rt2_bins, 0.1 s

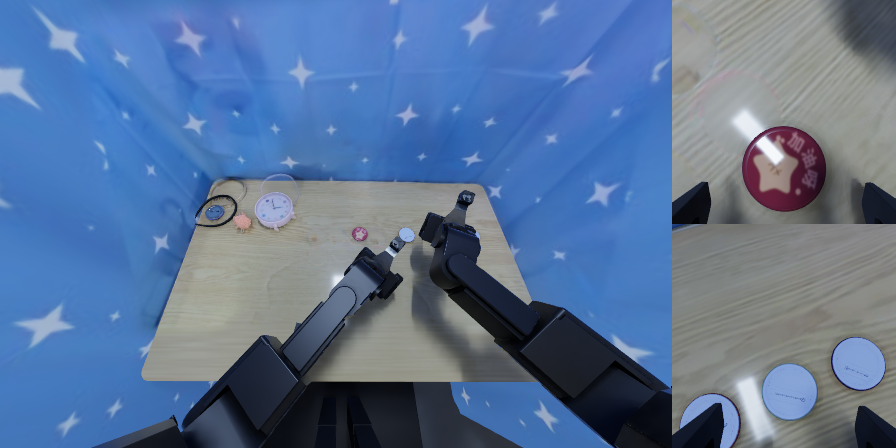R 501 -266 106, 64 -30 -71, -42 -91 0, 62. L 403 -101 46, 41 -40 -82, -71 -71 0, 73. Base. Camera 218 27 613, 50 -1 -87, -1 -100 1

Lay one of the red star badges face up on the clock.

0 128 128 128 128 128 128 95 129 128 127 128 128 128 68 128 128 128
